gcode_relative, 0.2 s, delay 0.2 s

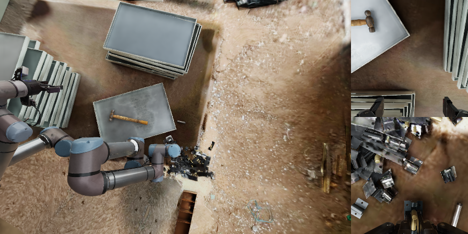R 200 -472 32, 0 0 -100, -23 97 0, 11. L 376 295 410, 45 -1 -89, 2 100 0, 88. Camera 283 -453 1211, 13 4 -99, 28 -96 0

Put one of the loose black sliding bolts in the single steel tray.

T1 G91 G1 X8.9 Y9.0 Z9.4 A0.0 B0.0 C0.0 S0.0
